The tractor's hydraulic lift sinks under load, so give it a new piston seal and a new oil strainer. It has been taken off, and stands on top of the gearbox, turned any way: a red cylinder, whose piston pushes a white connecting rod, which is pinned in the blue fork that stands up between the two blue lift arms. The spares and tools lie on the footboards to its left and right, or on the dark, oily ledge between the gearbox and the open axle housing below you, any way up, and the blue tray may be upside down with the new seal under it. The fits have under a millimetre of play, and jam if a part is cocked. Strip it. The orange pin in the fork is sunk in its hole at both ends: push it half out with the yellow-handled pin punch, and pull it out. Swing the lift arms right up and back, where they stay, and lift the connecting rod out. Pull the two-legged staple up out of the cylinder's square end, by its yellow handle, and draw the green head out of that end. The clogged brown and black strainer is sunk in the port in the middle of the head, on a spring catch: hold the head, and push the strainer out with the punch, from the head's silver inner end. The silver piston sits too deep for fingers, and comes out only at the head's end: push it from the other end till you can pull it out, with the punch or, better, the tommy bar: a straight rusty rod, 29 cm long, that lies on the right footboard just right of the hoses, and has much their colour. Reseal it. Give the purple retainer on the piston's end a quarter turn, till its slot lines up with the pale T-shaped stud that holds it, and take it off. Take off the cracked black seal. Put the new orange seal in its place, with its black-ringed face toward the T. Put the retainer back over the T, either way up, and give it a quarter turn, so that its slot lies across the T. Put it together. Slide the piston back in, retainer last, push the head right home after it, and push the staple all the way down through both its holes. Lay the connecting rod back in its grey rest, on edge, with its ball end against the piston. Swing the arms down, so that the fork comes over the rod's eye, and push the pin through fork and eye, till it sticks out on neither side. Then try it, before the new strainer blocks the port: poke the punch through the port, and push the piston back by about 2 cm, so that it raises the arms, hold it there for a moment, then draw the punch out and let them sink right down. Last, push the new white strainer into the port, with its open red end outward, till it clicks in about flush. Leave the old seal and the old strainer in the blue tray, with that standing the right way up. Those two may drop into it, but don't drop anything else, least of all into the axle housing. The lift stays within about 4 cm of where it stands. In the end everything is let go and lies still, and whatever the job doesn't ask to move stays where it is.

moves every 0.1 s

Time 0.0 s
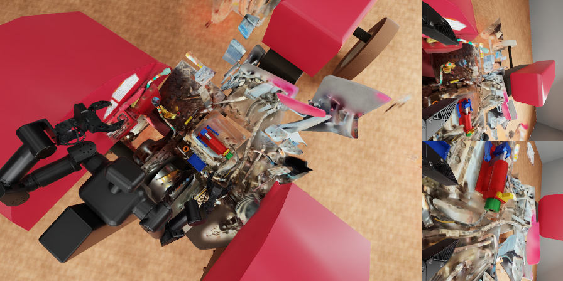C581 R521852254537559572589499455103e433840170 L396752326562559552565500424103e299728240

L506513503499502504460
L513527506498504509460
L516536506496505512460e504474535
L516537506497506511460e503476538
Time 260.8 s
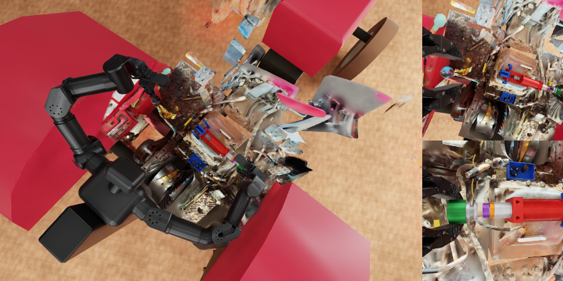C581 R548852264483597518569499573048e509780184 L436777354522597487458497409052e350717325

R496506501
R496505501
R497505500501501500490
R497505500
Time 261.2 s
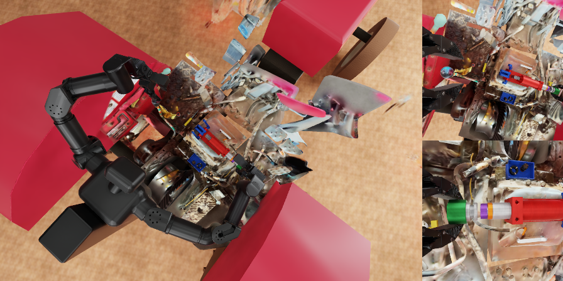C581 R547854264483597519569498572048e509780183 L436777354522597487458497409052e350717325

R497505500
R497503501
hold
hold
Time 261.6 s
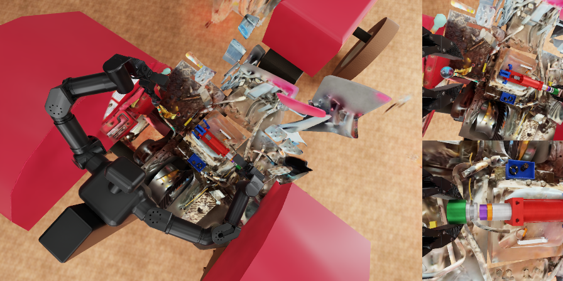C581 R546855264483597519569498572048e509780183 L436777354522597487458497409052e350717325

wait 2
R500500500499500500490
R501501501498500500490
R499501503
R497500505
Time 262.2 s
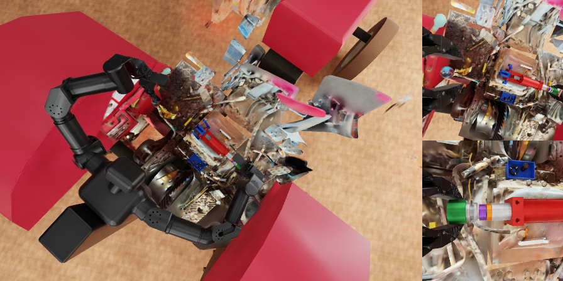C581 R546856265483597517570500572048e509781184 L436777354522597487458497409052e350717325

R496499505
R497499505
R497498505
R496499506
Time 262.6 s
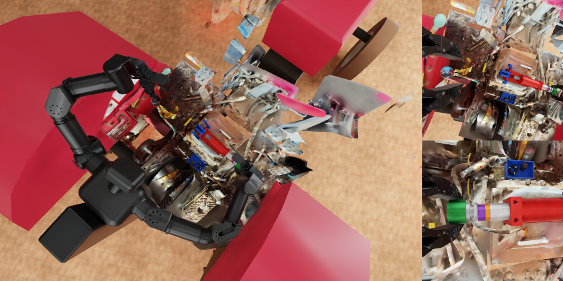C581 R545856265483597517570500571048e509781184 L436777354522597487458497409052e350717325

R494499508
R495499506
R495499506
R495499506
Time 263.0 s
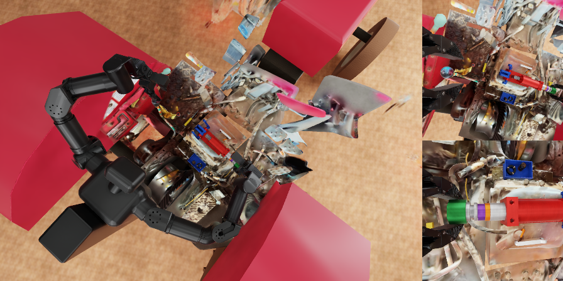C581 R544856267483597517570500571048e509781184 L436777354522597487458497409052e350717325

R495498507
R496498506
R496499506
R495499506
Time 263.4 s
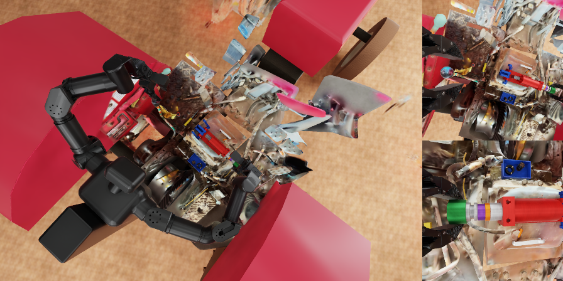C581 R542856268483597517570500571048e509781185 L436777354522597487458497409052e350717325

R494499507
R495499506
R496498506
R496498506
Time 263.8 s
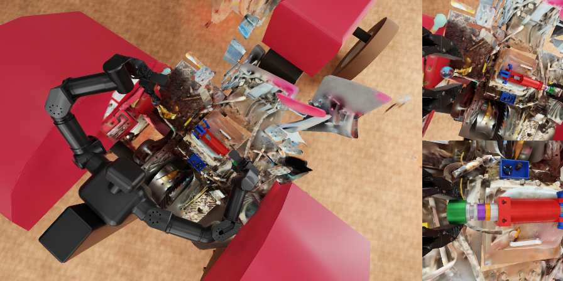C581 R541856269483597517570500572048e509781185 L436777354522597487458497409052e350717325

R495498507
R496499506
R496499506
R495499506
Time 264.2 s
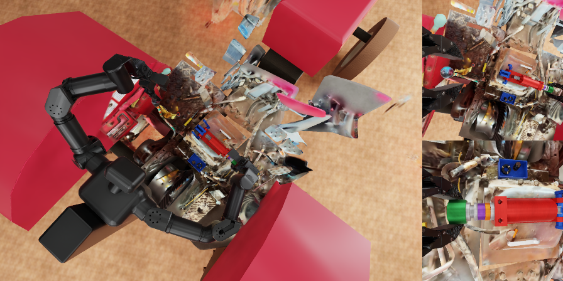C581 R540856271483597517570500571048e509781186 L436777354522597487458497409052e350717325

R494499506
R495498505
R496498505
R496499506
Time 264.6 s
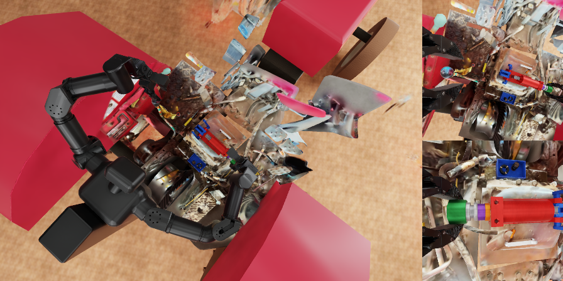C581 R538856272483597517570500572048e509781186 L436777354522597487458497409052e350717325

R495499507
R495499506
R495498506
R495498506
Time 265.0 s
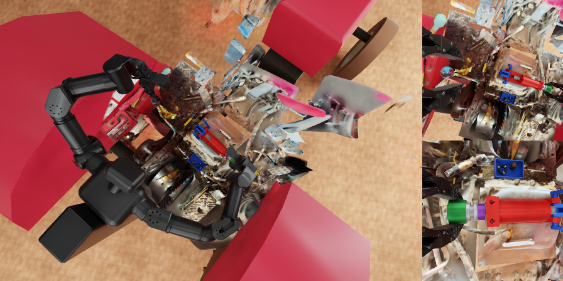C581 R537856274483597517570500572048e509781187 L436777354522597487458497409052e350717325

R495499507
R496499506
R498499504
R499498502
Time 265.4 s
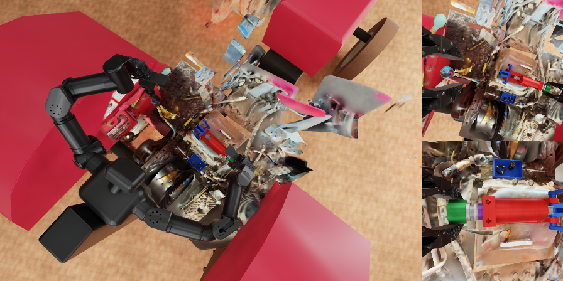C581 R536856275483597517570500572048e509782188 L436777354522597487458497409052e350717325

R499498502
R499498502
R500499502
R500499502
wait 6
R498500501
R497500502501500501490
R496500503
R496501503
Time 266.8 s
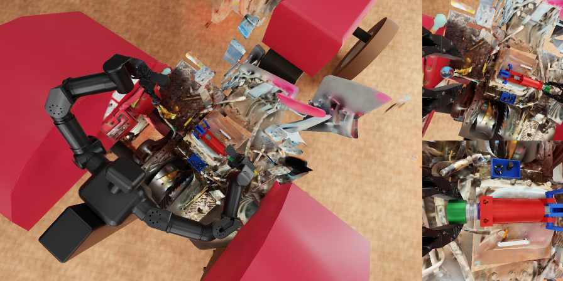C581 R535855276482597518570500572048e510782188 L436777354522597487458497409052e350717325

R495501504
R495500503
R496500503
R496500504
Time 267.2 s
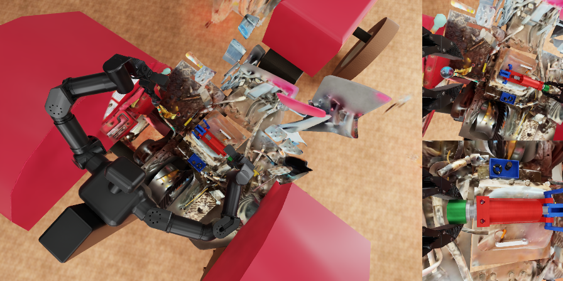C581 R533856277482597518570500572048e510782189 L436777354522597487458497409052e350717325

R495500505
R496500504
R496499503
R496499504
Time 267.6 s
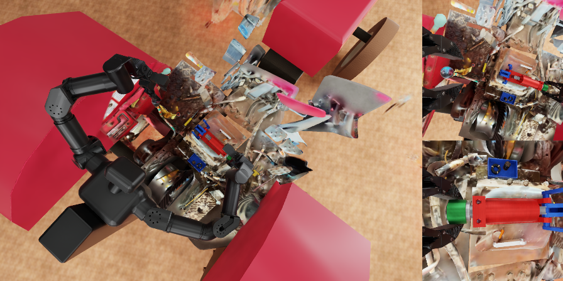C581 R532856278482597518570500572048e510782189 L436777354522597487458497409052e350717325

R495499505
R496499504
R496499504
R496499504
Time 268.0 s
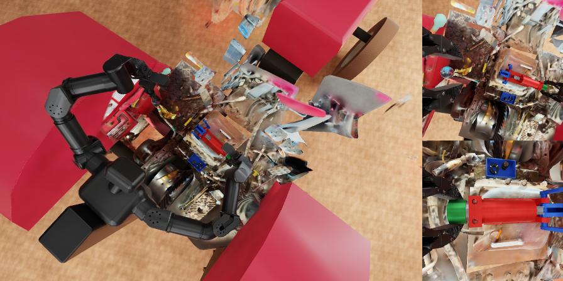C581 R531856279482597518570500572048e510782190 L436777354522597487458497409052e350717325

R495499505
R496499504
R498499502
R499499502
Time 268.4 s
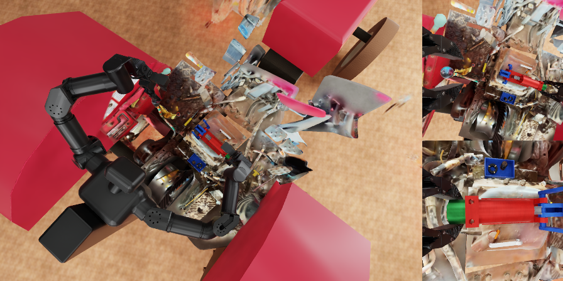C581 R530856280482597518570500572048e510782191 L436777354522597487458497409052e350717325

R499499502
R499499502
R499499502
R499499502
R499499501
R499499501
R499499501500500500519
R499499501500500500519
R499500501500500500516
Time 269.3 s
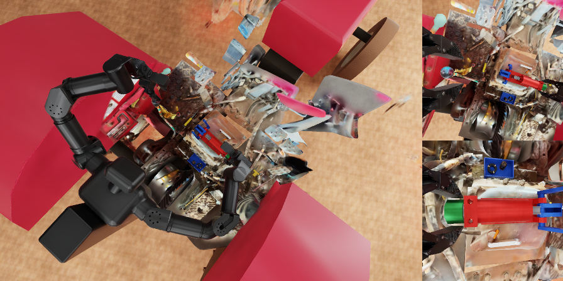C581 R530856281482597518570500572062e510782191 L436777354522597487458497409052e350717325

R500500500500500500506
hold
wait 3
R502490497
R504479495
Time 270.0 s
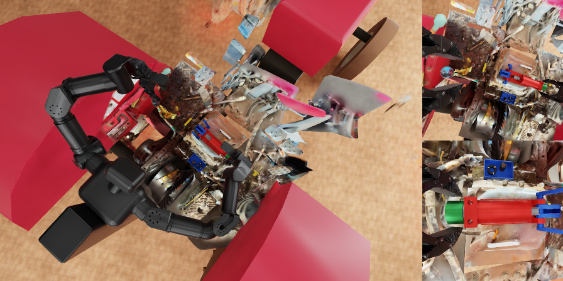C581 R529855281481597517569500572065e510782191 L436777354522597487458497409052e350717325

R507472494
R508471494
R512481491502508500473
R517490488504516500473
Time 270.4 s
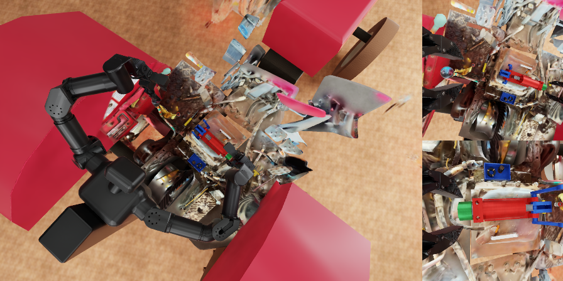C581 R532844279482596520572499569060e510779188 L436777354522597487458497409052e350717325

R519499483505519500479
R517503482505519500492
R517507480504519500500
R517509480504519500500
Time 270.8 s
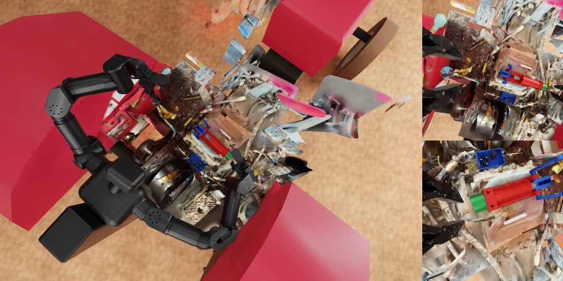C581 R540845272490594533590494543039e507777178 L436777354522597487458497409052e350717325

R517511480504519501500
R517512480504518501500
R517513480504518500500
R517514479504519500500
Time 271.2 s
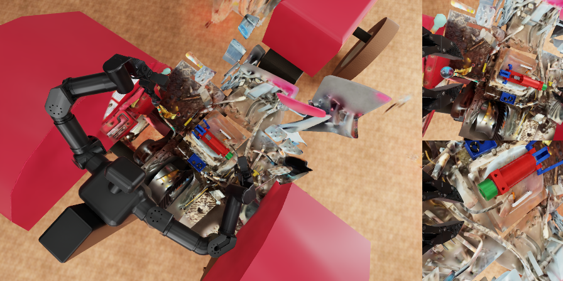C581 R547849266500591542598493517039e505777170 L436777354522597487458497409052e350717325

R518516480504519501500
R518517479504519501500
R519519479503519501500
R520520479503519500500
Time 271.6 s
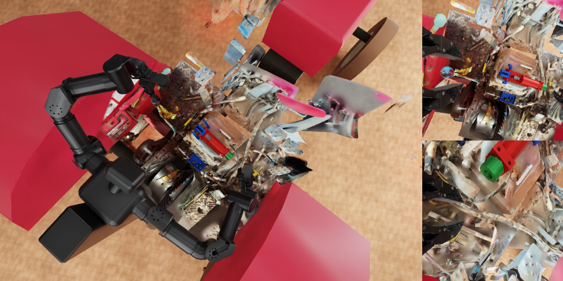C581 R555855260511588547599493489039e502776165 L436777354522597487458497409052e350717325

R520522480504519500500
R519524478504519501500
R519529478503519501500
R519531479503518501500
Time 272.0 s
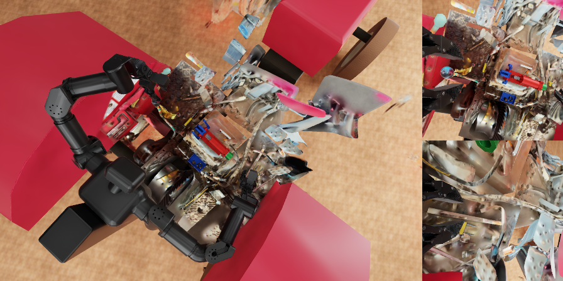C581 R563863255524584549593496462039e501776163 L436777354522597487458497409052e350717325

R518533481503518501500
R517533482502516501500
R510526487501511501500
R507523491501508501500
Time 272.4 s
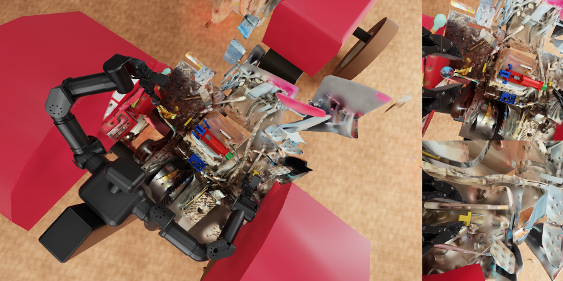C581 R569872250533582547584498445039e501778163 L436777354522597487458497409052e350717325

R506520494501506501500
R504520494500505501500
R504516495500505501500
R503514495500504501500e499510501
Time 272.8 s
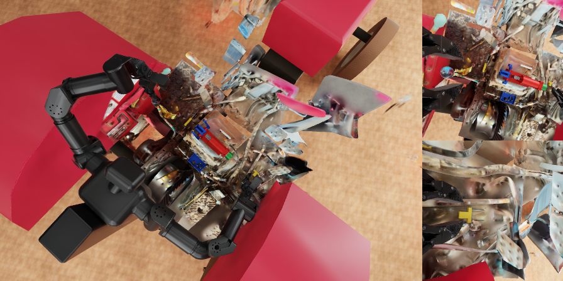C581 R572878249536581546579500439039e502781165 L436777354522597487458497409052e350717325

R502512496500503500500e499510500
R501511495
R501510495500502501500
R503507497
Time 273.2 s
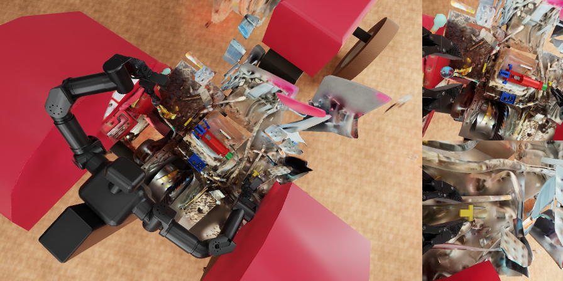C581 R573882248537581545577501436039e501784165 L436777354522597487458497409052e350717325

R502507498500502500500
R502507498
R500506498
R499504497
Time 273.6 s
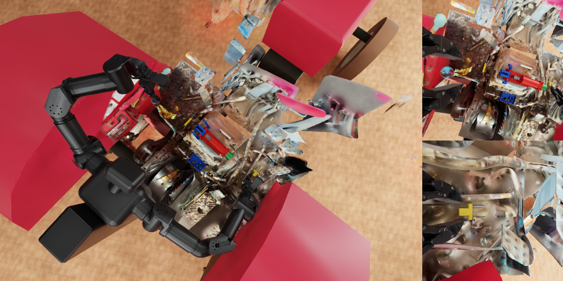C581 R574883248538581545576501435039e501785166 L436777354522597487458497409052e350717325

R499503497
R499503497
R499503497
R499503497
R499503497
R499502498
hold
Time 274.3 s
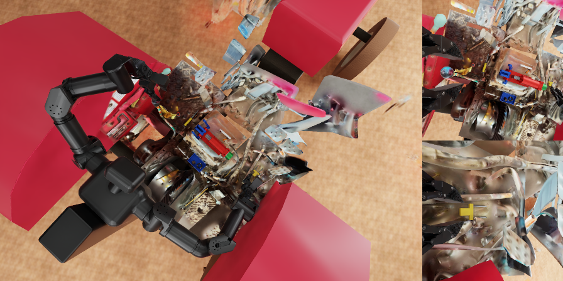C581 R574883248538581545576501435039e501786166 L436777354522597487458497409052e350717325

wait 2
R504509503
R506515507
R505516510501501501500
R504508507
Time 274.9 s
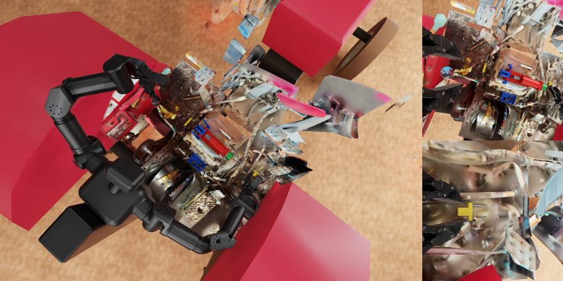C581 R576889250538581545575501434039e502790169 L436777354522597487458497409052e350717325

R504506505
R504506505
R503507506
R504505505
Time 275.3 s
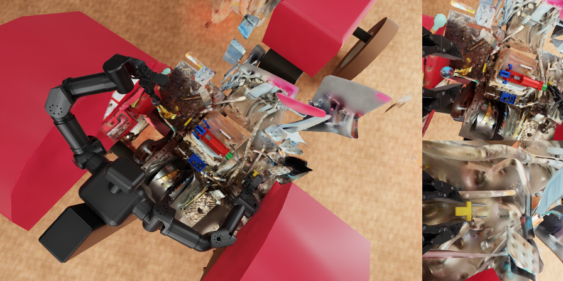C581 R577892251538581545575501434039e502792172 L436777354522597487458497409052e350717325

R503504505
R503503504
R502503504
R503503504
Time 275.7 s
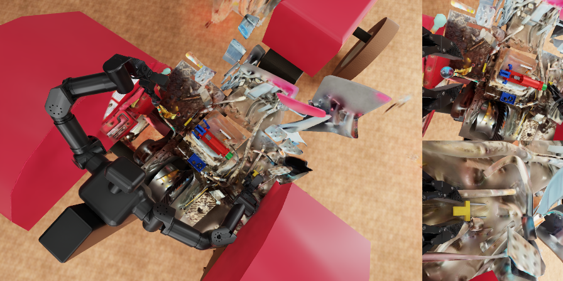C581 R578894252538581545575501434039e503794173 L436777354522597487458497409052e350717325

R502502504
R501501503500500500471
R501500503500500500471
R501499502500500500478
